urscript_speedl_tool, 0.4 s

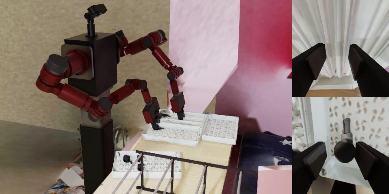R 62 817 1764, 29 95 15, -28 23 -93, 47. L 225 826 1891, 24 97 -8, 34 0 94, 38. Camera 851, 0 34 94, 100 0 0

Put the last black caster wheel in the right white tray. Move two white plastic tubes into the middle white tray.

speedl(in_tool([-0.001, 0.002, 0.009, 0.00, 0.00, 0.00]), a=5) # right
rq_move(102) # right
speedl(in_tool([0.002, -0.002, 0.010, 0.00, 0.00, 0.00]), a=5) # left
rq_move(133) # left
